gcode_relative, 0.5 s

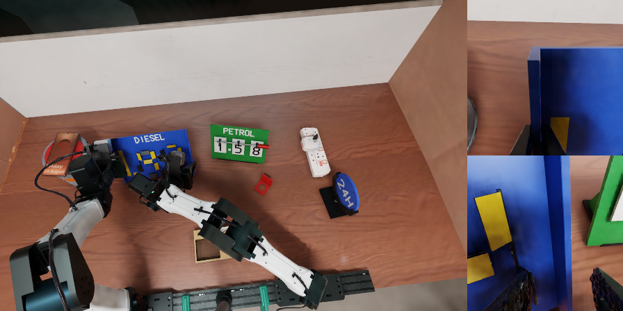R 431 89 75, 80 -40 -44, -35 -92 20, 42. L 468 331 126, 87 3 -50, 4 -100 0, 5. Camera 49 -50 878, 45 -3 -89, -10 -99 -2

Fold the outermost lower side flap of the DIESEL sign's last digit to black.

T1 G91 G1 X-0.3 Y0.5 Z0.3 A-0.1 B0.1 C0.0 S41.0
T2 G91 G1 X0.0 Y0.0 Z0.0 A0.0 B0.0 C0.0 S1.5
